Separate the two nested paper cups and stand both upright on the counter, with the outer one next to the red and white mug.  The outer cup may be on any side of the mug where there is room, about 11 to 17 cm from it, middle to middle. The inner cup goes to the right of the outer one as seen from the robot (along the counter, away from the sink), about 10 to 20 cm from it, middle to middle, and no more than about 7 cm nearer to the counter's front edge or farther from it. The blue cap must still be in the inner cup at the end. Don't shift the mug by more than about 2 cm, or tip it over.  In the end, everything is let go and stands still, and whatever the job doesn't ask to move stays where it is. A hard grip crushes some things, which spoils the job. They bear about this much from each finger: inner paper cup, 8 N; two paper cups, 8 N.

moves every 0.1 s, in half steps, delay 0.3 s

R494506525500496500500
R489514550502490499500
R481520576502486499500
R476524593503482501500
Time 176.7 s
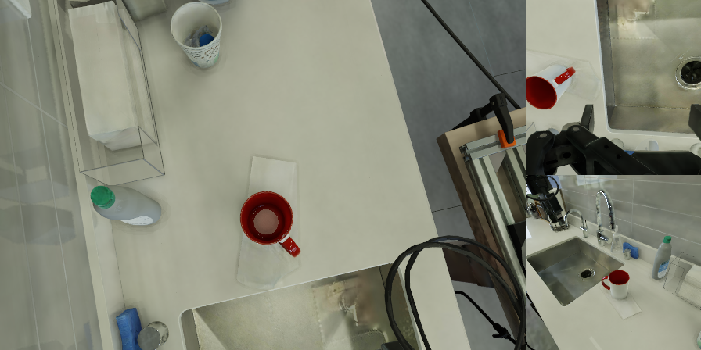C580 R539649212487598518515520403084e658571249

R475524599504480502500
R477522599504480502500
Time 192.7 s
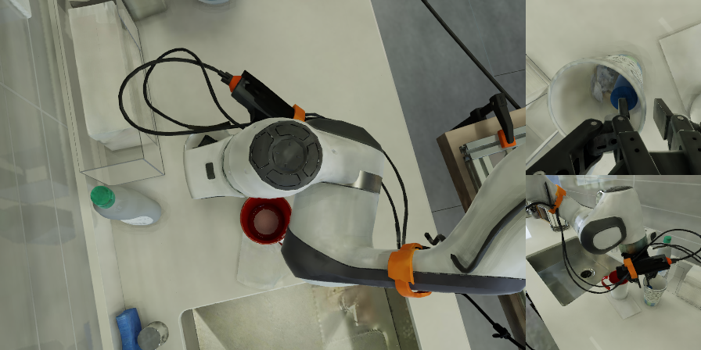C580 R489698287477596515581528449026e606582252

hold
hold
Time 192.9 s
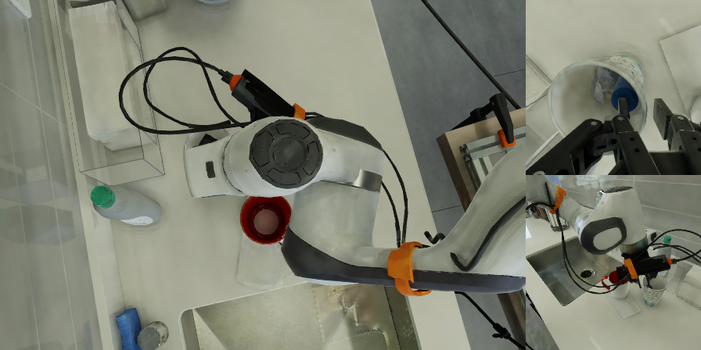C580 R489698287477596515581528449026e606582253

hold
hold
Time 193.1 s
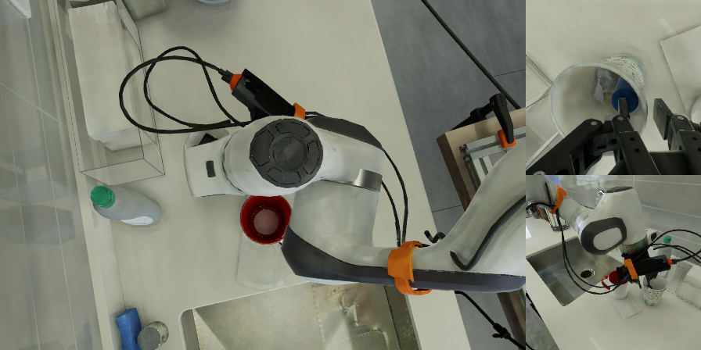C580 R489698287477596515581528449026e606582253

hold
R502480499498500497500
R505460497497500495500
R508436495489500483500
R513416494483500473500
R498414504477498467500
R478424514474496467500
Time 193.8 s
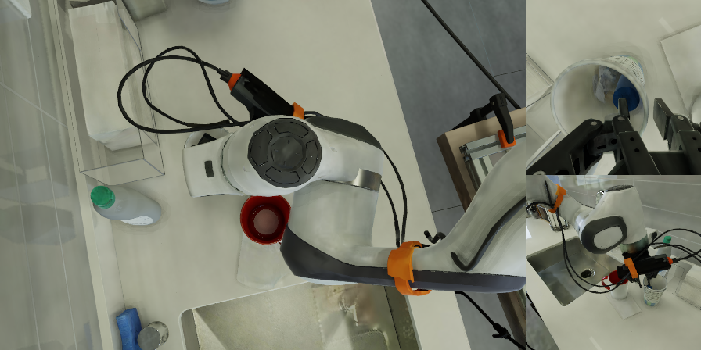C580 R489697287478596515582527449026e606582253

R458460524477496472500
R444496528483496480500
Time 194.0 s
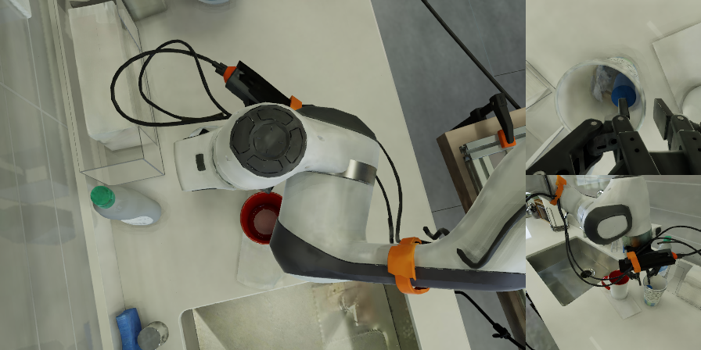C580 R490692287485598512582519447026e607582253

R445522521489494486500
R455538507491494489500
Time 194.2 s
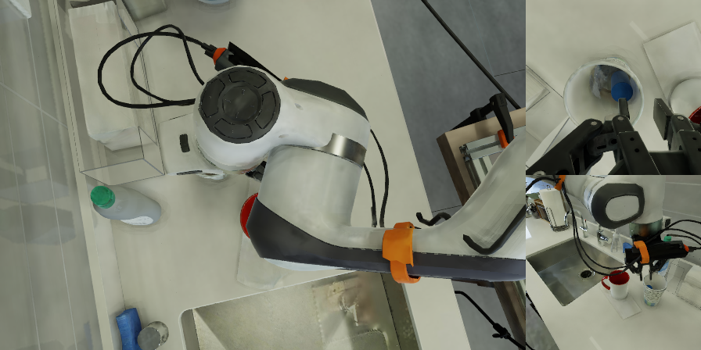C580 R491685289492599507583510445026e605583255

R469536496491494494500
R479528489492494495500
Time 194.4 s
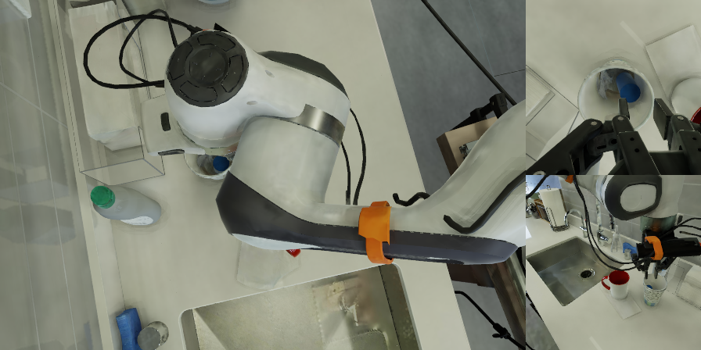C580 R487684293497600503583504445026e600587257

R485518488493494497500
R488510489493494500500
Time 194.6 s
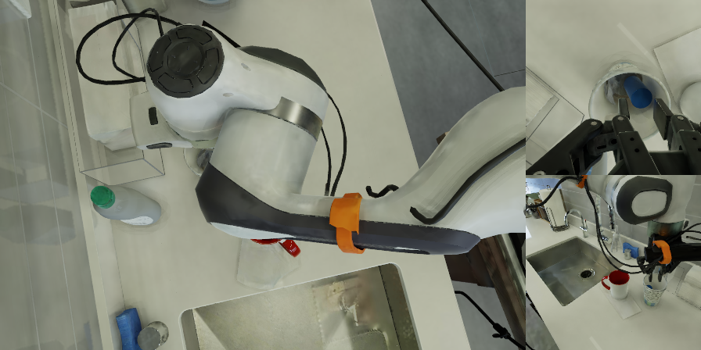C580 R485687294499600503583503445026e597589257

R490508488493494500500
R491510489493494500500
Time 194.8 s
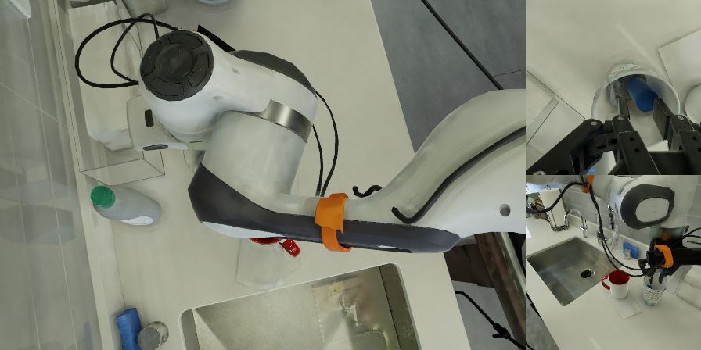C580 R484690294500600503584502445026e594591257

R491514489493496500500
R490512488494496501500
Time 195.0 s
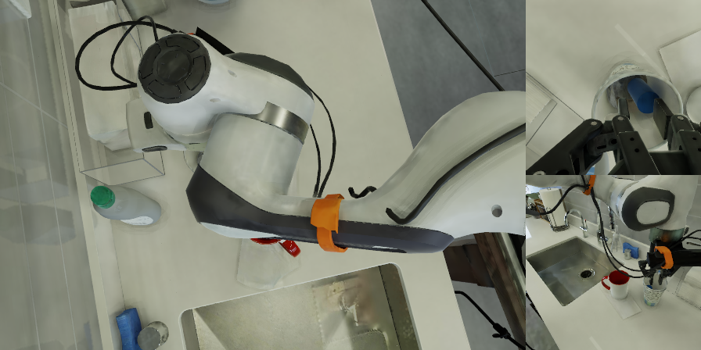C580 R484692294501600503584501445026e594592257

R488508489494496501500
R488502489494496501500
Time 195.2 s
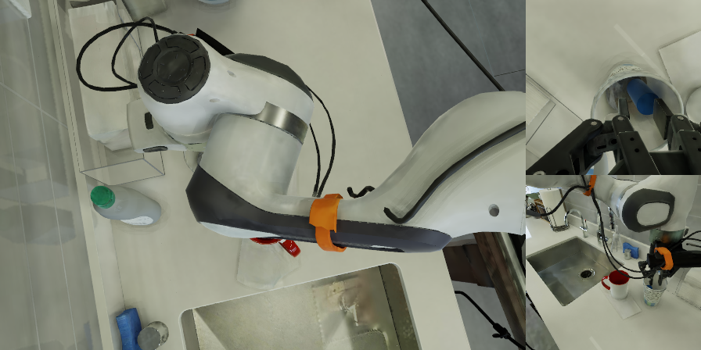C580 R484692294501600503584501445026e593592258

R488498489494496501500
R488496489495496503500
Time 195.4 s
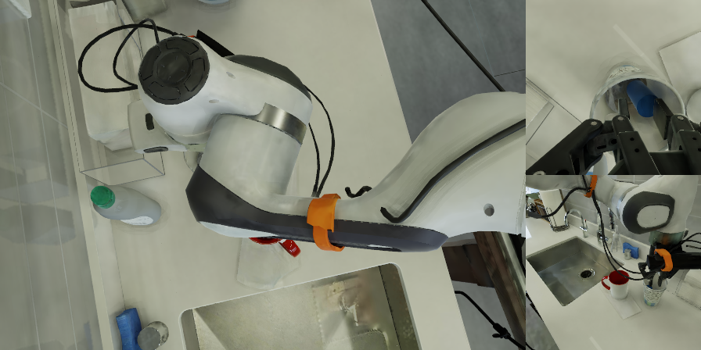C580 R484694294501600503584500445026e593593258

R488496489495496503500
R492496491494496501500
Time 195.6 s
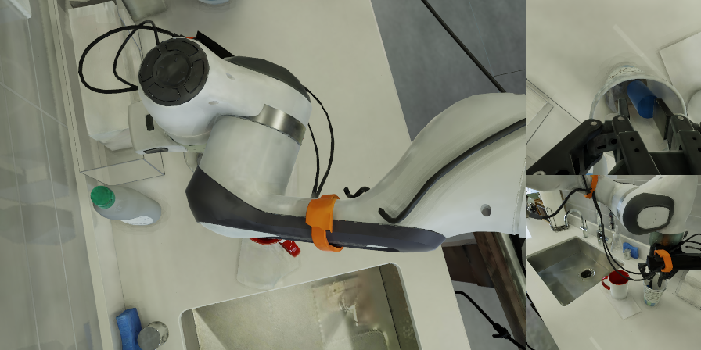C580 R484694294501600503584500445026e593593258

R494498494
hold
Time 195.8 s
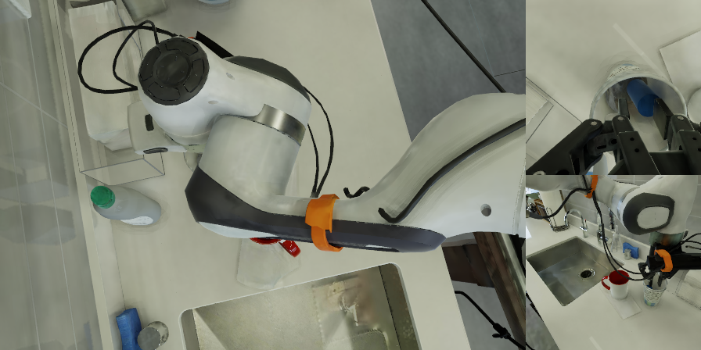C580 R484694294501600502584500446026e593593258

hold
hold
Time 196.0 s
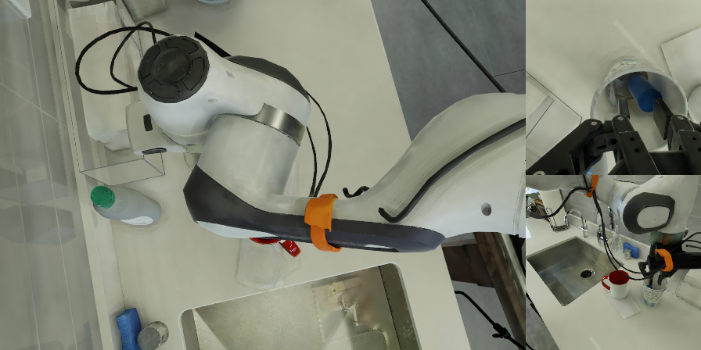C580 R483693293500600500584500447026e593593258

R503500498
R503498498
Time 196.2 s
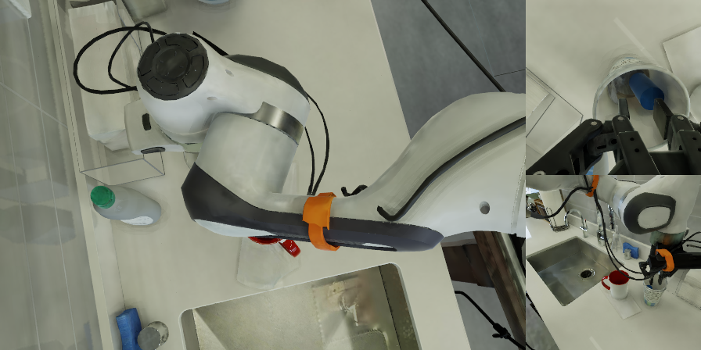C580 R482694293500600500585500447026e592593258

R503498498
hold
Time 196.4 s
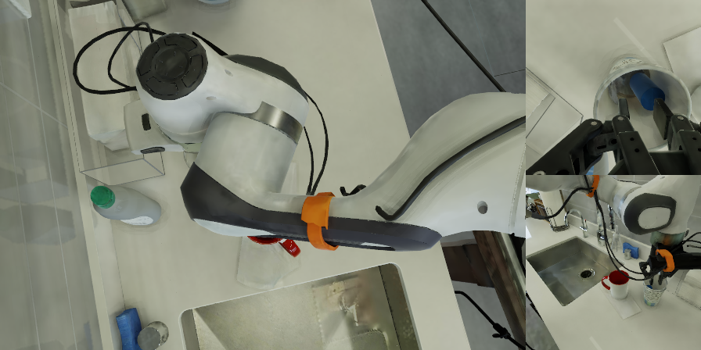C580 R482694293500600500585500447026e592593258

hold
hold
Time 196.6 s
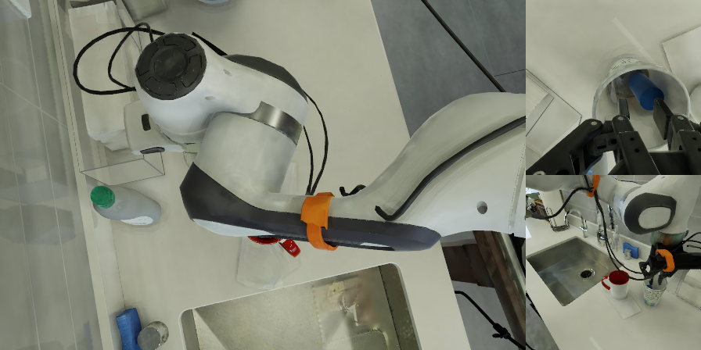C580 R482694293500600500585500447026e592594258

R501502502500500500529
R501504502501500502529
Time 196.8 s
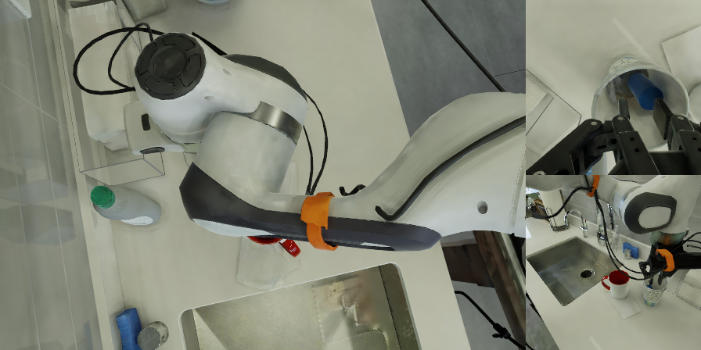C580 R483694293500600500585499447026e592594258

R501508502501500502526
R501512502501500502517
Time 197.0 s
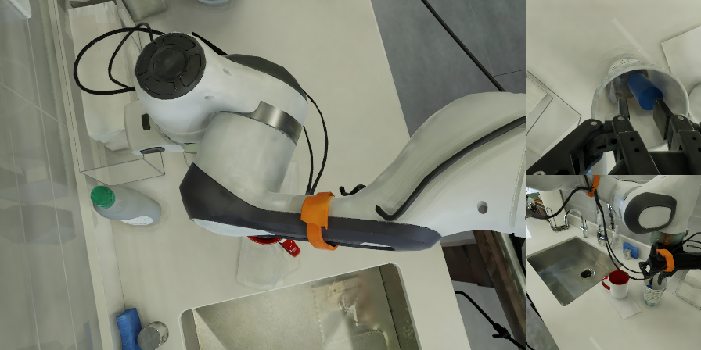C580 R483694293501600500585499447028e592594258

R500516500501500502509
R500518500
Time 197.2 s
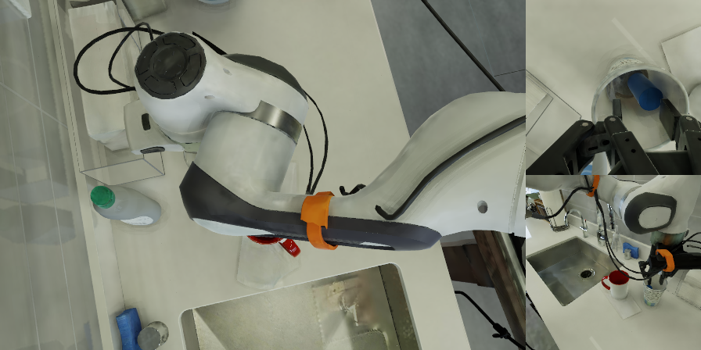C580 R483694293501600500585499447046e592594258

R498518501
R498518501
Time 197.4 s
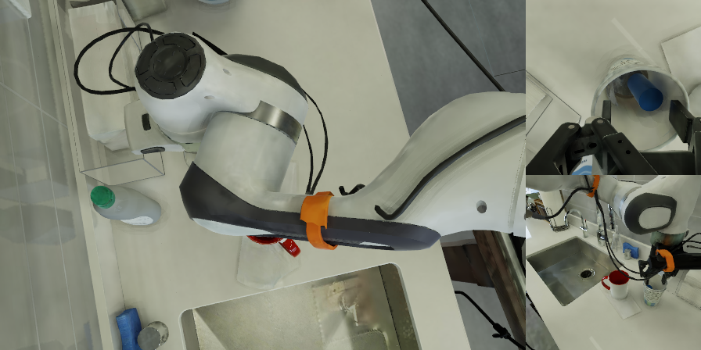C580 R483694293501600500585499447054e592594258

R497518502
R497518502
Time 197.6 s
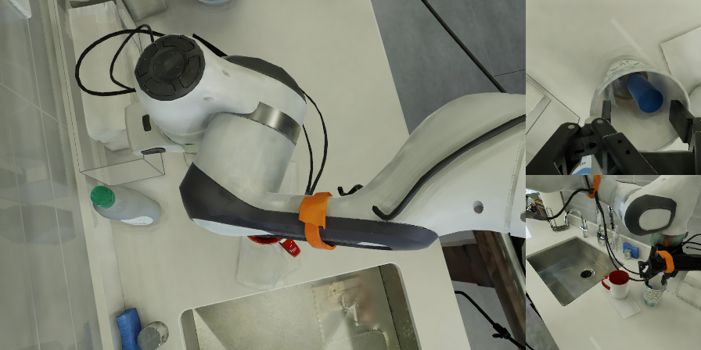C580 R483695293501600499585499447055e592594258

R497516502
R498516501
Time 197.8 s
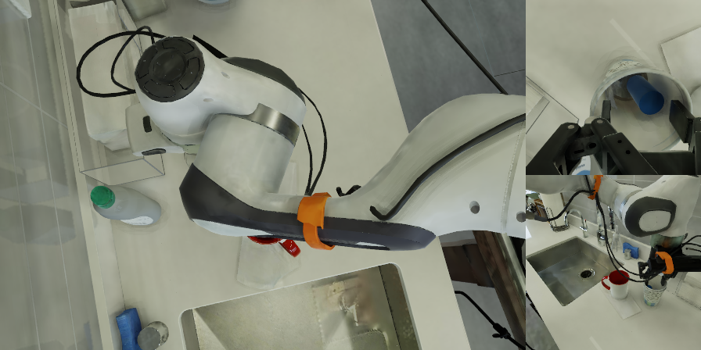C580 R483696293502600499585498447055e591594258

R498514501
R498514501
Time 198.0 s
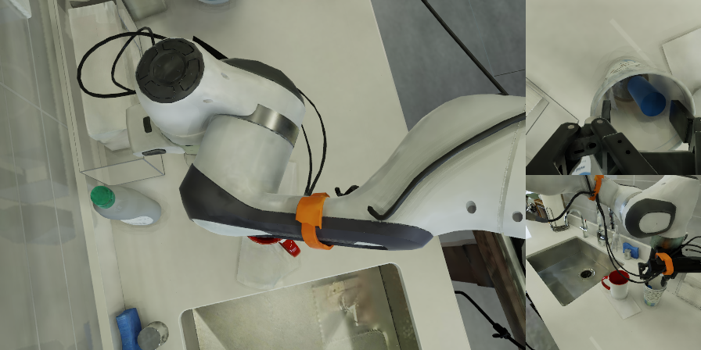C580 R483697293502600499585498447055e591595258

R500512500
R501512502
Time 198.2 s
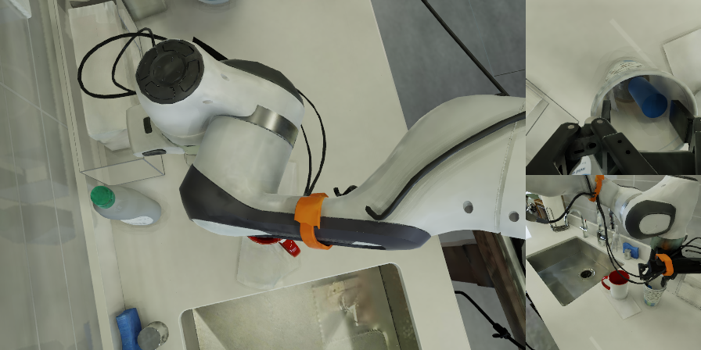C580 R483698293502600500585498447055e591595258

R501510502
R501510502
